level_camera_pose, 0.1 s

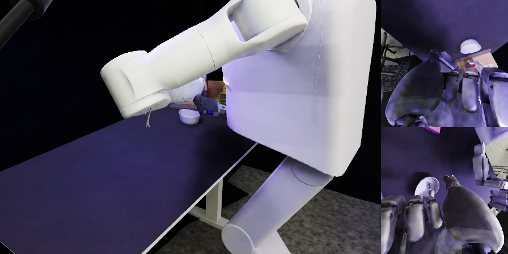R 38 368 1188, 37 90 -24, 69 -44 -58, 47, tips -49 -69 200, -46 -124 200, -21 -78 100, -1 -80 94, 19 -82 88. L 28 356 1028, 7 91 40, -4 -40 92, 66, tips -40 66 203, -40 146 202, -12 79 104, 7 80 96, 27 83 87. Camera 498, 0 40 92, 100 0 0
R510592547537590476569456442047t500500500i500500500m500500500r500500500l500500500 L507589507507591540496460592066t500500500i500500500m500500500r500500500l500500500

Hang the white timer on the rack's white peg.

R510591537530576442556437446052i500499500 L507578505510587549506451587057
